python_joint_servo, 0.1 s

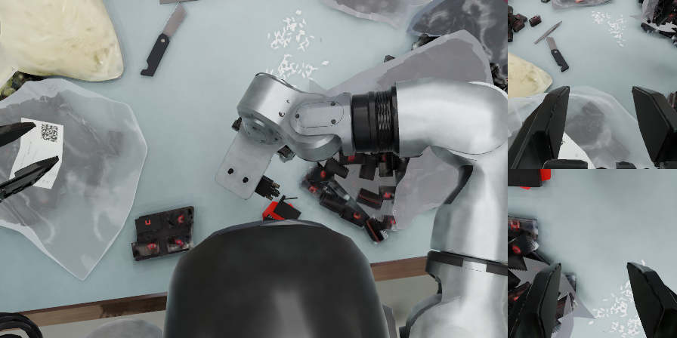R joints -105 -37 87 -12 9 30 75, 242 -14 91, -1 -2 -100, 61 79 -2, 49. L joints -37 104 -67 21 -95 -30 -76, 250 272 160, 47 -79 -39, -85 -52 2, 48. Camera 109 18 698, 16 -1 -99, -9 -100 0
right.servo_j([-1.832, -0.643, 1.519, -0.211, 0.150, 0.520, 1.311])
right.gripper.move(0.049)
left.servo_j([-0.648, 1.823, -1.161, 0.360, -1.667, -0.525, -1.322])
left.gripper.move(0.048)

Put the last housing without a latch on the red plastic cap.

finish()
